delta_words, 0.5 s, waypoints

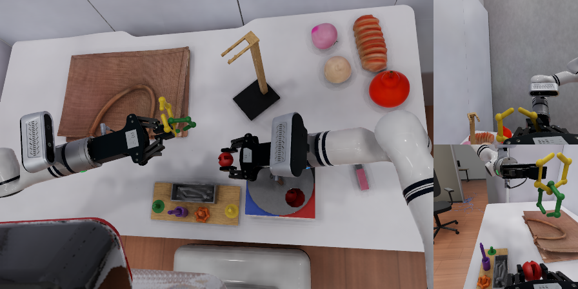R -127 667 151, -88 47 6, 7 1 100, 31. L -210 530 174, 98 0 21, 21 1 -98, 7. Camera 831, -21 94 26, 98 22 0

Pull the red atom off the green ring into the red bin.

R right 53 down 14 near 28 tipnear 1 cw 2 tipright 8 close 31 L right 5 up 2 away 8 tipnear 1 ccw 7 close 7
